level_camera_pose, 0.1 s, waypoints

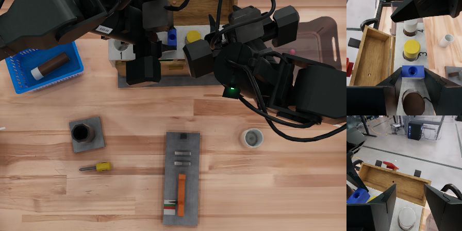R 86 625 237, -31 49 82, 93 -1 36, 40. L -7 661 209, 66 75 1, 3 -1 -100, 30. Camera 858, 0 99 11, 100 0 0
R522656309469549582593499536040 L498665302566575501503499400030

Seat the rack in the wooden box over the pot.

R522656309470548582594499535040 L500664305567574502503500400000
